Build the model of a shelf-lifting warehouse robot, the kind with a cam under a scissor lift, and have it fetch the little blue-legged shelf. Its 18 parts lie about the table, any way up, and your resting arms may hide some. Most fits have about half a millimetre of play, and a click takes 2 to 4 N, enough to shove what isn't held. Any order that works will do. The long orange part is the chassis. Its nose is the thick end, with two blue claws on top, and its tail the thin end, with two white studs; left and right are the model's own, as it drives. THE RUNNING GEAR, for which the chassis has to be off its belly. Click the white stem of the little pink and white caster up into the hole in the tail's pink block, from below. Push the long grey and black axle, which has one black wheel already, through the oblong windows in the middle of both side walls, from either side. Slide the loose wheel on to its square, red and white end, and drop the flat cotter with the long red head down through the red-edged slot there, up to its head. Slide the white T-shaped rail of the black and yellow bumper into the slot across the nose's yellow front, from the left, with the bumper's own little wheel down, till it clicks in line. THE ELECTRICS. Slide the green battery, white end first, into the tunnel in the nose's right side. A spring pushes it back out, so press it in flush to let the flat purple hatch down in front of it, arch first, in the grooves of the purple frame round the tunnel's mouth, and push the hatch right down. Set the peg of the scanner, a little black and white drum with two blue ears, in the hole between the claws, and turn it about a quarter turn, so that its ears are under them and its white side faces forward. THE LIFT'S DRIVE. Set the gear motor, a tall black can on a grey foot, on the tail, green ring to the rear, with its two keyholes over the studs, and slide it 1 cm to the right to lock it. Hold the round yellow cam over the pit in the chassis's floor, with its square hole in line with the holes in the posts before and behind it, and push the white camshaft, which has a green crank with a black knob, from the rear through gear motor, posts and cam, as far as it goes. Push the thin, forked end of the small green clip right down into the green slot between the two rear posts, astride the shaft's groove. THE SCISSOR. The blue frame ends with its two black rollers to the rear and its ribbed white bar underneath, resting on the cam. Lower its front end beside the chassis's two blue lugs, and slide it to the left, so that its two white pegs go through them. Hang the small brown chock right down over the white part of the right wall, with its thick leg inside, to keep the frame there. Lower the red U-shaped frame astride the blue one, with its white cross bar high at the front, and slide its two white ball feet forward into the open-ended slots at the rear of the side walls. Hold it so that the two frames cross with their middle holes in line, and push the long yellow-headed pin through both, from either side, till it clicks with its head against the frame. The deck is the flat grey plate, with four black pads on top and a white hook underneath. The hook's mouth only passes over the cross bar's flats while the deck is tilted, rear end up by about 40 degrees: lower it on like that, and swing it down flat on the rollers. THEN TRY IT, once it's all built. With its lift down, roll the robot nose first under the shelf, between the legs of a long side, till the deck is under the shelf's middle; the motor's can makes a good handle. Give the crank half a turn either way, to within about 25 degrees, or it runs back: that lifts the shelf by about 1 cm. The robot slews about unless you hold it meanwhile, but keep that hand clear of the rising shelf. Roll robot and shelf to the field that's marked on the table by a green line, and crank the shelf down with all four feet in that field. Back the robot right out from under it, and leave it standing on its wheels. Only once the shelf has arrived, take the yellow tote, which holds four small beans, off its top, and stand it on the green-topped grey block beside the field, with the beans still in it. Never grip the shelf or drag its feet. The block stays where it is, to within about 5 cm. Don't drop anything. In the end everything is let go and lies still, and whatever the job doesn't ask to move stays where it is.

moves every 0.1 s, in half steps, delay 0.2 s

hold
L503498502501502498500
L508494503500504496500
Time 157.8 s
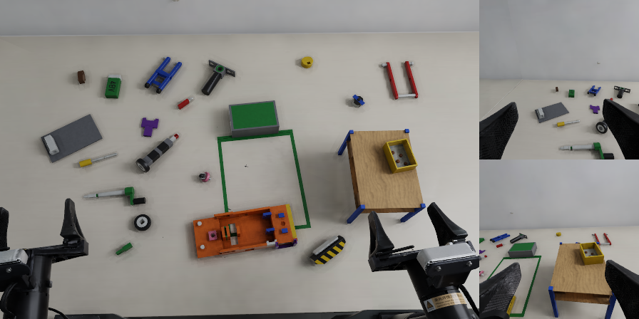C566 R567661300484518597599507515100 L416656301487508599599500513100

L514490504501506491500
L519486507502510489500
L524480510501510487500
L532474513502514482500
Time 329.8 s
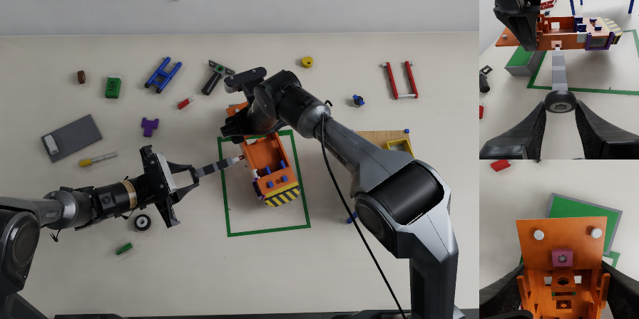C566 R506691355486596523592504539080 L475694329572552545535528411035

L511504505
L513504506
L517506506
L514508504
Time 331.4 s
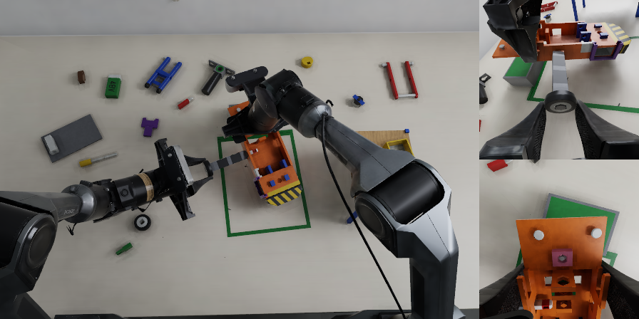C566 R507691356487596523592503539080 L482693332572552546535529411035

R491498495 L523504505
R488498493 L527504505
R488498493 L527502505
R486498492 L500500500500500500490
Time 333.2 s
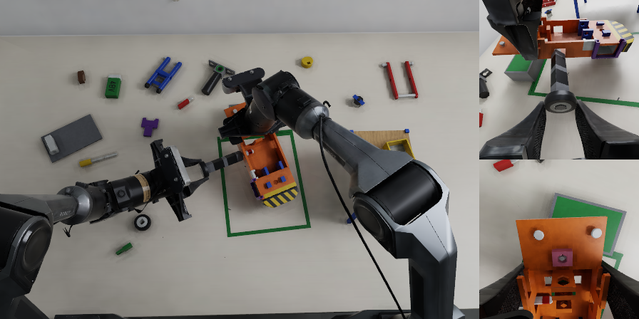C566 R505691355485596523592505539080 L479694332570554546536528411035

R516500508 L503498492463500480490
R516502508 L505500491462502479490
R515504507 L505504491460502477490
R513504506 L505504491460502477490
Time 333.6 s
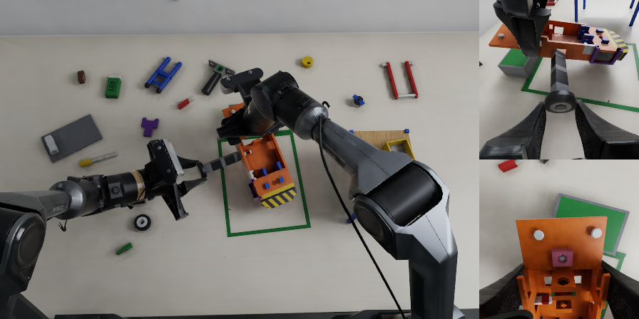C566 R504690354484596523592506540080 L478693331574555539539512409035

R511504505 L505504489460502480490
R508504503 L505504489462502481490
R503504502 L505504489469502486490
L504504490475502487490
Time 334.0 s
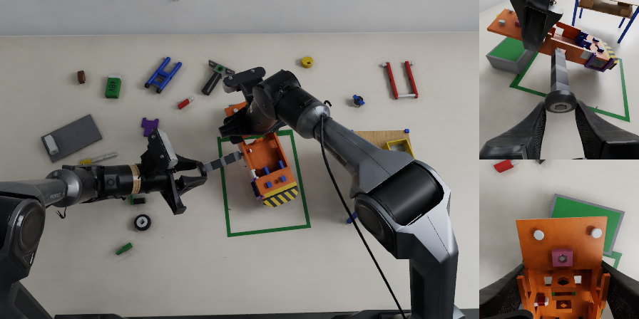C566 R506690355485596523592505539080 L479693330579553529540489409035

L504504490485504491490
L503504492491504495490
L501504494495504497490
L501504494
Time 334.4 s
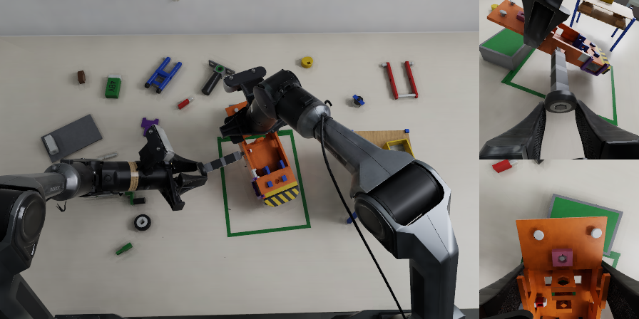C566 R506690355486596523592504539080 L479693330582552523540477411035

L501504494
L501504494
L501502498
hold
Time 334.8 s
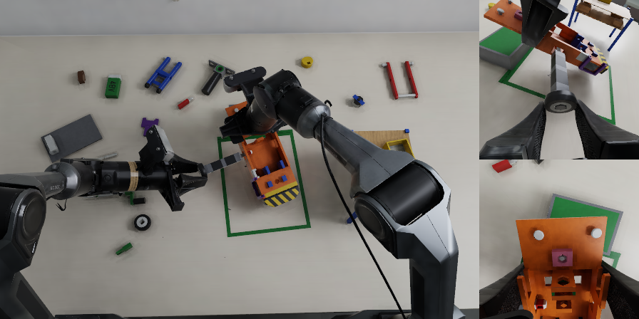C566 R506691355486596523592504539080 L479693329583551522539475411035

hold
hold
hold
L506500501496500500490
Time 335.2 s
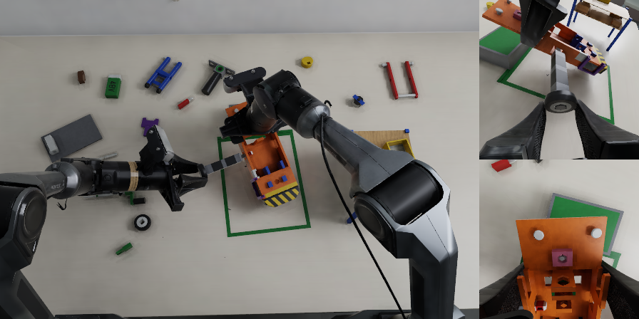C566 R506691355486596523592504539080 L479693329583551521538475411035

L511502505493500500490
L511502505493500500490
L508502503
L507504497
L505504496
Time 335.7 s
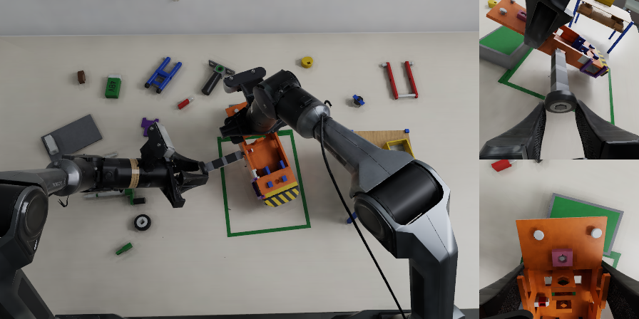C566 R506691355486596523592504539080 L480693330583551520539472412035

L505504496
L504502498
L502502497
hold
hold
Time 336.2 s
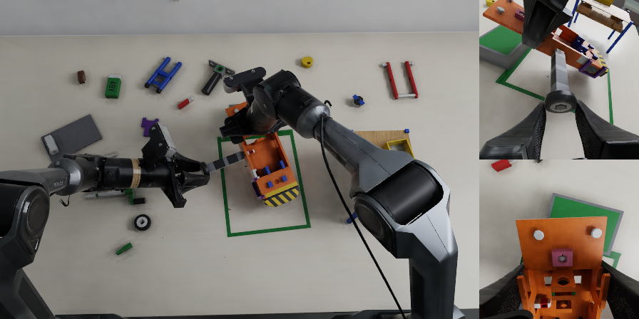C566 R506691355486596523592504539080 L480693330583551519538471412035

hold
L502504501
L503504502
L503504502
L505502503
L506500506
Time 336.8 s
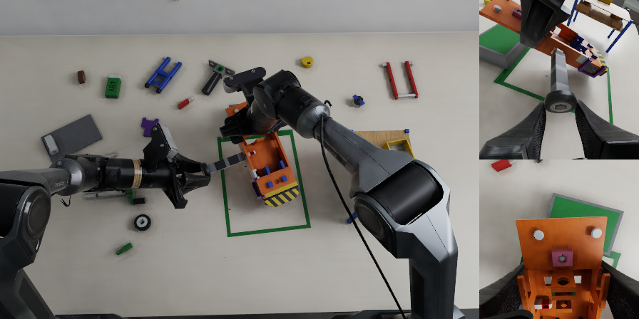C566 R506691355486596523592504539080 L481694330583552519538471412035

L506500509
L508498510
L510498511
R497498498 L513498513
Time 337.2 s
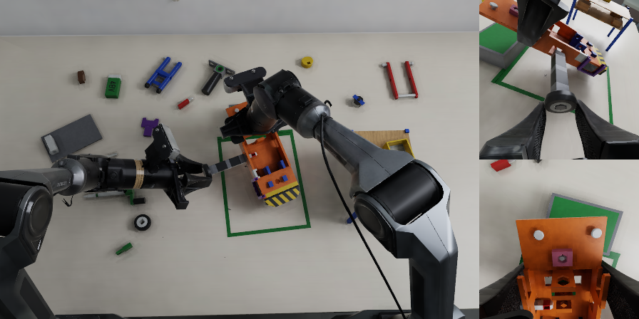C566 R506691355486596523592504539080 L482694329583553518537472412035

R495498497 L516496512
R495498497 L518496513
R493498496 L519498514
R490498494 L500500500500500500490
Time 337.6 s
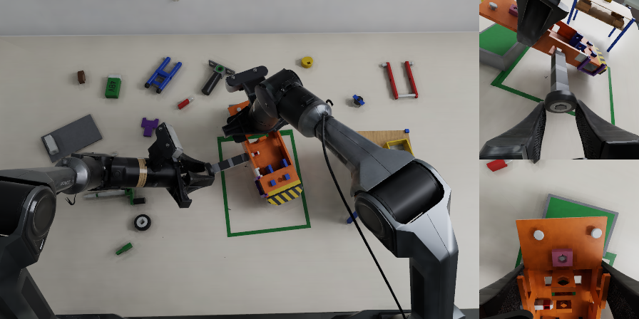C566 R508691356487596523592503540080 L483695330583553518538472412035

R488498493 L500500500
R486498492
R488498493
R488498493
R490498494 L492490505
R490498494 L483480508502496497490
R491498495 L481480507
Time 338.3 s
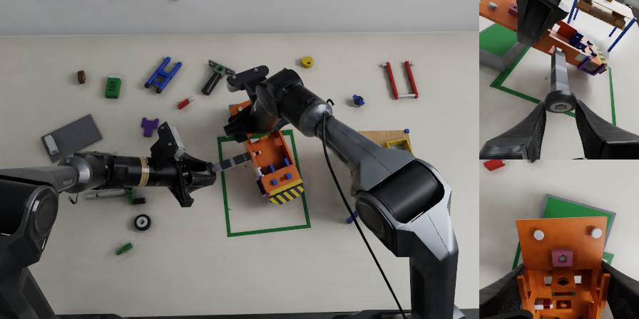C566 R508691356488596524592502540080 L483695331583553518537472412035

R495498497 L484482507
L489482507
L493484507
R504498500 L496486507
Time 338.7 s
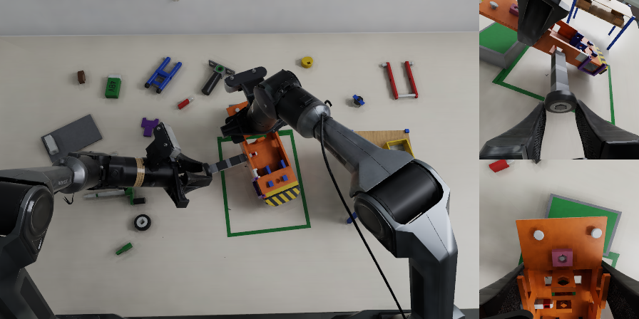C566 R506691356486596523592504539080 L481695330583554518537472412035

R506498501 L499490506
R506500501 L500488504
R506500501 L501488503
R506500501 L501488503
R505500503 L501488503
R505500503 L500486504
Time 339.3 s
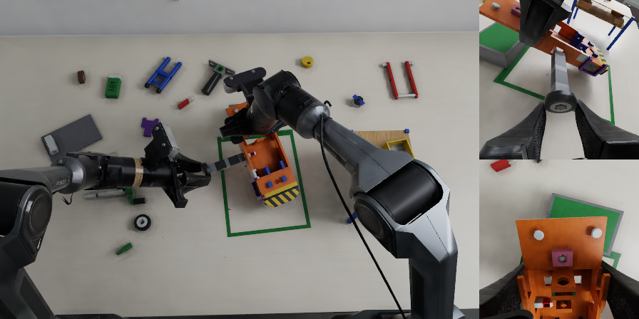C566 R506691355486596523592504539080 L481695330583553518537472412035

R505500503 L499484506
R505500503 L497484508
R505500503 L496486510
R505500503 L499488509
R503500502 L500490507
R503500502 L503490507
R503502502 L502490508
R503500502 L500490507
R503500502 L500490507
R502500504 L500490507
L500490507
L500490507
L500492504
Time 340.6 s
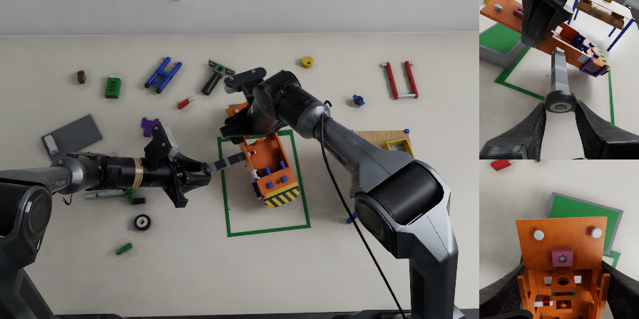C566 R506691355486596523592504539080 L481694330583553519538472412035

L501492503
L501494503
L500494500
hold
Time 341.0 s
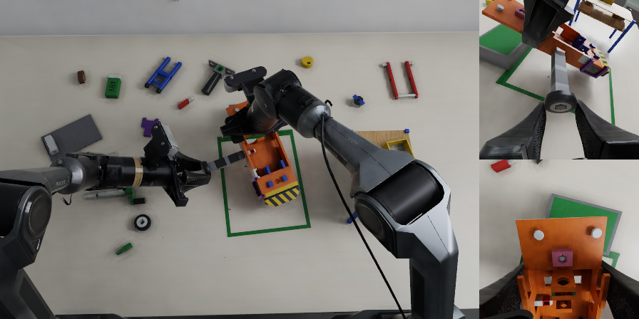C566 R506691355486596523592504539080 L481694331583552519539472412035

hold
hold
hold
hold
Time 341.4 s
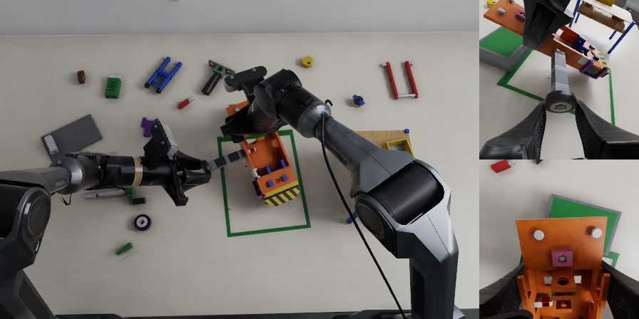C566 R507691355486596523592504539080 L481693331583552520539472412035

hold
L502502497
L502502497
L503502495
L503502495
L503502495
L503504495
L505504496
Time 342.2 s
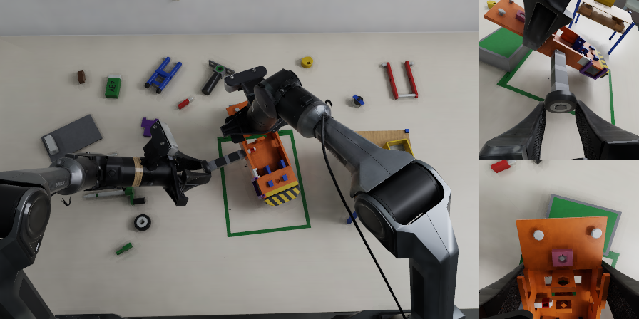C566 R507691355486596523592504539080 L481693331583552520539472412035

L505504496
L507504497
L507504497
L507504497
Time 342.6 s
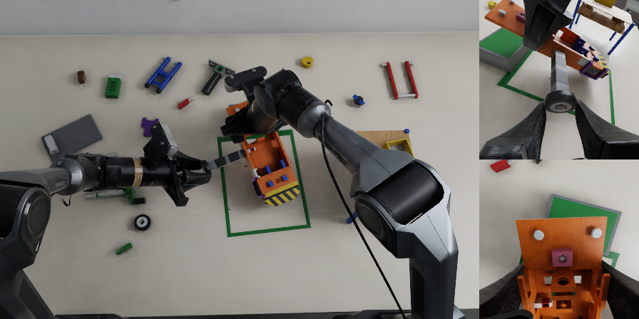C566 R507691355486596523592504539080 L481693331583552521539472412035

L505504496
L505504496
L505504496
L504504498
L504502498
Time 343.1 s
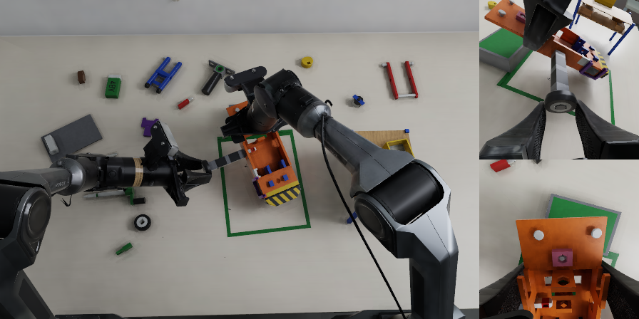C566 R507691355486596523592504540080 L481693331583552521539472412035

hold
hold
hold
hold
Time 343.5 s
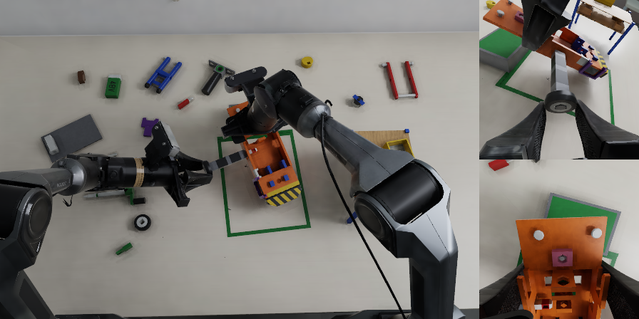C566 R507691355487596523592503540080 L482693331583552520539472412035

L494500499499502502490
L488500497
L483498497
L479496499
L484496499
L487494502
R503498502 L489494503
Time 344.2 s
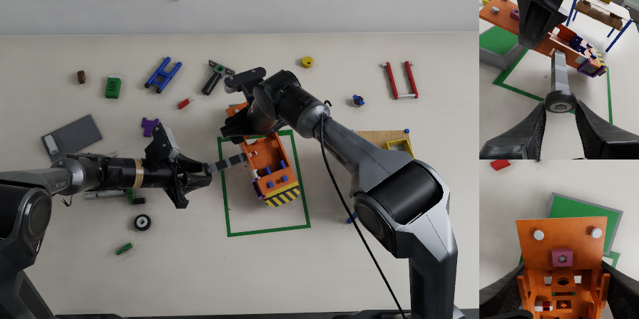C566 R506691355486596523592504539080 L481694330583553519538472412035

R503498502 L489496503
R503500502 L489496503
R503500502 L489498503
R504500500 L493498500
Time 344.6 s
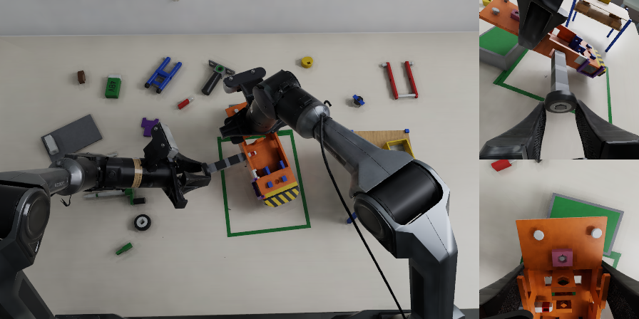C566 R506691355486596523592504539080 L481693330583552519537472412035

R504500500
hold
hold
hold
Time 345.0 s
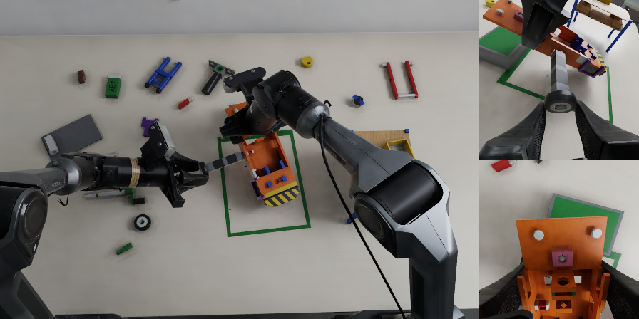C566 R506691355486596523592504539080 L480693330583552519538472412035

L504504500
L507510500498500499490
L507510500
L506508501
L506508501
L504508500
L504508500
L504508500
L504508500
L503506499
hold
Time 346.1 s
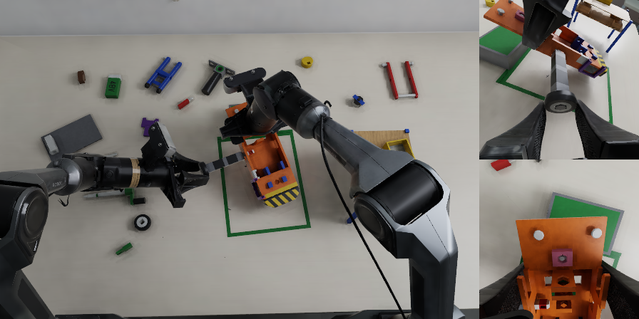C566 R506691355486596523592504539080 L480693330583552519538471412035

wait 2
L502502501
hold
L503502502
L502502504
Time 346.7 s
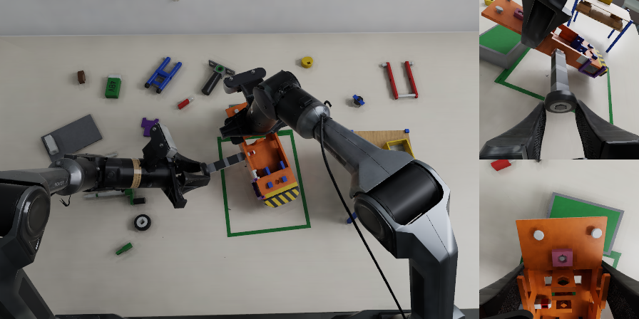C566 R506691355486596523592504539080 L481694330583552519538471412035

L502502504
L503500507
L501500506
L501500506
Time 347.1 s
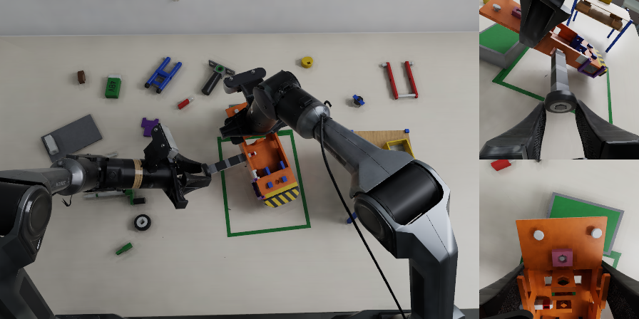C566 R506691355486596523592504539080 L481694330583552518538471412035

L501500506
L501500506
L501500506
L500500504
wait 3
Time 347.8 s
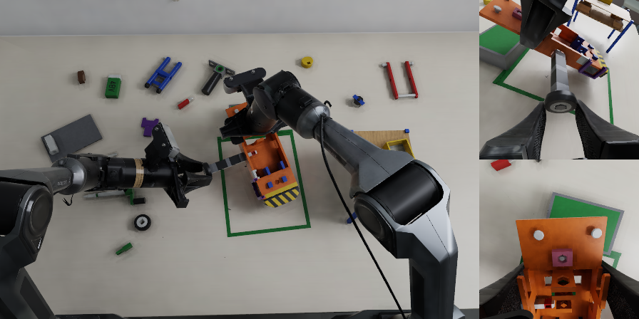C566 R506691355486596523592504539080 L482694330583552519538471412035

L500500500501498498490
L502500501
L506500501
L512502503
L512502503497498498490
L513500506
L513500506
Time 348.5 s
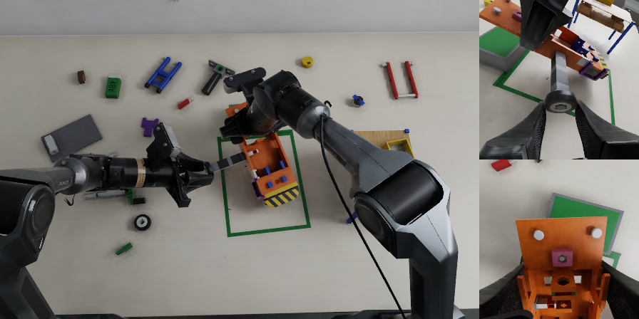C566 R506691355486596523592504539080 L483694331584551520538471412035

L513500506
L513500506
L515500507
L513500506
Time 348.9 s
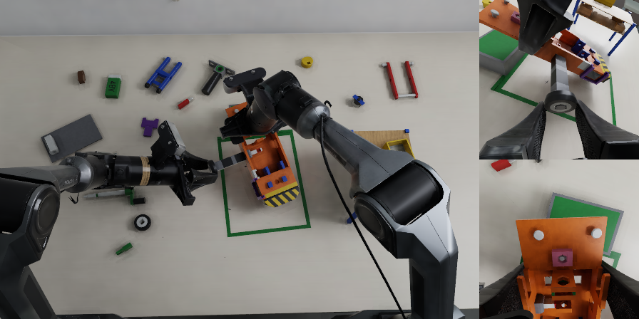C566 R506691355486596523592504539080 L485694332584551519538471412035

L513502506
L515502507
L513500506
L513500506
